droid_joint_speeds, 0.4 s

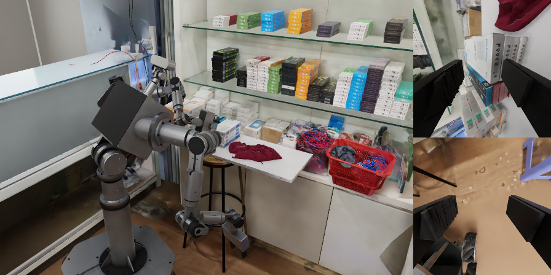R joints 119 -89 -60 -79 12 52 -10, 491 -394 -365, 26 3 -97, 2 -100 -2, 72. L joints -56 103 28 -85 -66 109 -49, 656 21 133, 83 27 -48, -46 -15 -88, 55. Base. Camera -417 -1339 928, 53 72 -44, 80 -60 0

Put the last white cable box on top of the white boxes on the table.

[0.00, 0.00, 0.00, 0.00, 0.00, 0.00, 0.00, 0.01, -0.06, 0.11, -0.03, 0.02, -0.05, 0.13, -0.01, 0.25, 0.000, 0.000, 0.000]
